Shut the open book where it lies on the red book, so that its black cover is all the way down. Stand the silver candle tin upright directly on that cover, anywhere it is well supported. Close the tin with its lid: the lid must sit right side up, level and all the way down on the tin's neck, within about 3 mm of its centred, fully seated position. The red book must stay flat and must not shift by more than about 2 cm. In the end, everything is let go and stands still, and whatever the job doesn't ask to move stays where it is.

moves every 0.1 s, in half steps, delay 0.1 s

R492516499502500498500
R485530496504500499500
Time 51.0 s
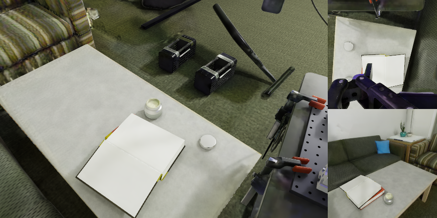C547 R537536329499599487445488417089e650447298

R463572492513498496500
R443608487517498493500
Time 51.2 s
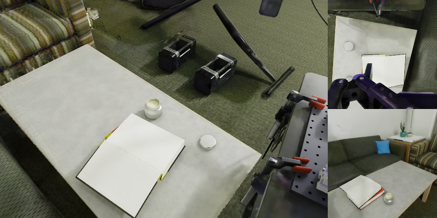C547 R536538329499599488445489417089e648446298

R428642481522498487500
R421660477525498486500
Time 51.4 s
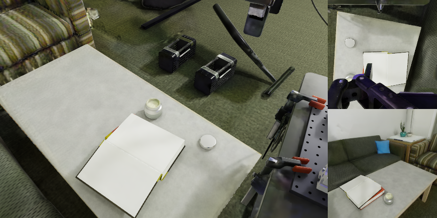C547 R532545328500600493445494416089e643443299

R414668478525498484500
R410670478523498483500
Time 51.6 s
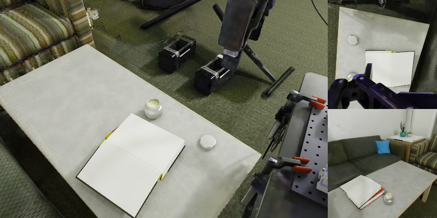C547 R527556327502600500446502416089e632439301

R406668481523500483500
R398666480521500485500
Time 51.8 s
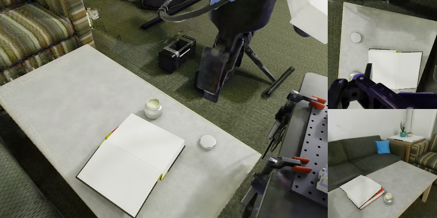C547 R523569325506599509447511416089e617437305

R390668477518502487500
R387672472516502486500
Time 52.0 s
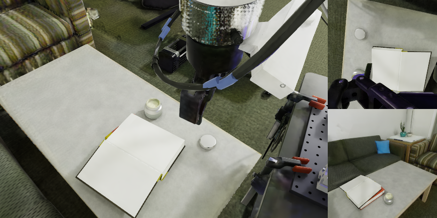C547 R518580325510598518449520416089e600437312

R387676472514504488500
R387680472516504486500
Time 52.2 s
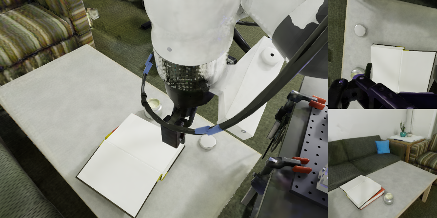C547 R511591323512597523450526417089e584442320

R392682477521504485500
R394680481527502484500
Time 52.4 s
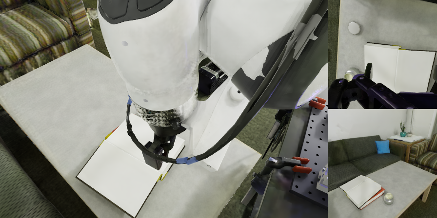C547 R504603321514596525451529418089e568450326

R393678483530502487500
R393676487532500487500
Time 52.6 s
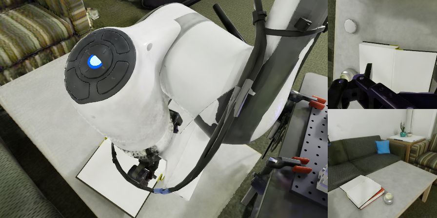C547 R498616319518594530452535420089e555461327

R392676489532500487500
R392674491534498489500
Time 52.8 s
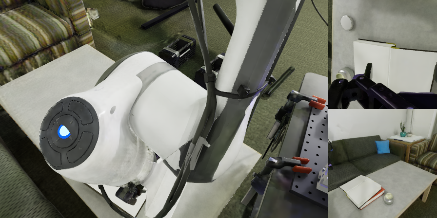C547 R492628317522591536453542422089e544474324

R392674491534498489500
R392674491534498489500
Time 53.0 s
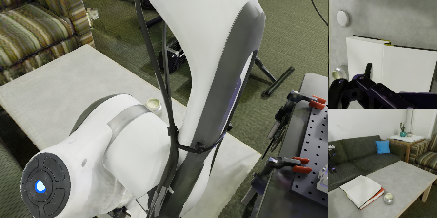C547 R486640315524587542455549425089e537488319

R402656493530498491500
R410640492526498492500
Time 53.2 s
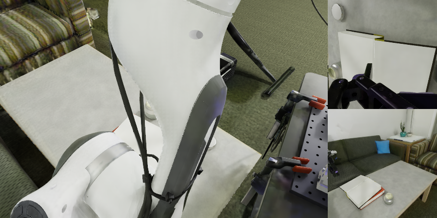C547 R480651314526583549457555429089e533503313

R426604496519500493500
R441574499513500494500
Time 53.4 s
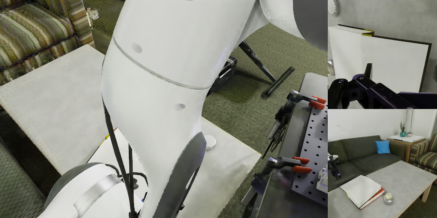C547 R475662314527580554458560432089e532518308

R458540499509500495500
R471518502505500497500
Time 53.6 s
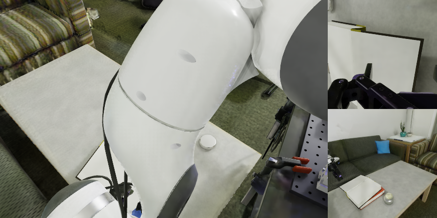C547 R472667313528578557459563434089e533529305

R482504501
R489498502
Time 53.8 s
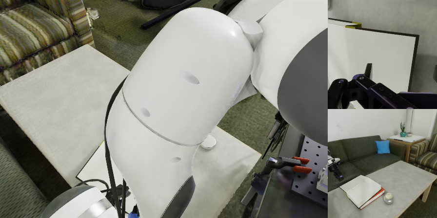C547 R470669313527577557458563434089e534533304

R496496501
R498496502
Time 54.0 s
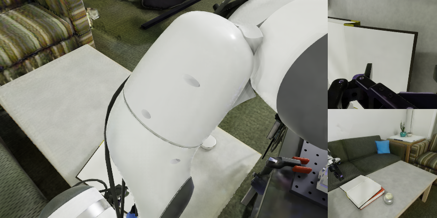C547 R469669313527577557458563435089e534534304

hold
hold
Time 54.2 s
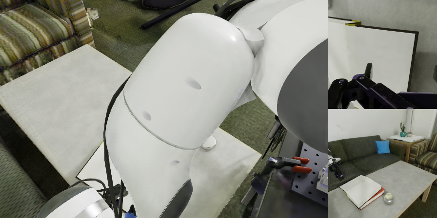C547 R469669314528577557459564435089e534535304

hold
hold
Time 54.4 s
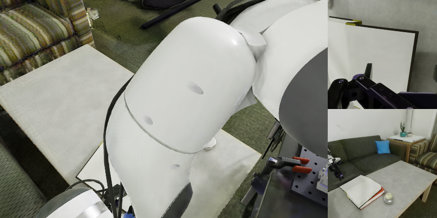C547 R469669313528576558460564435089e534536303

hold
hold
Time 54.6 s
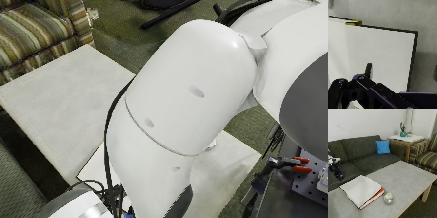C547 R469669313528576558460564435089e534536303

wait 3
R507508507
R514518516
R523534532
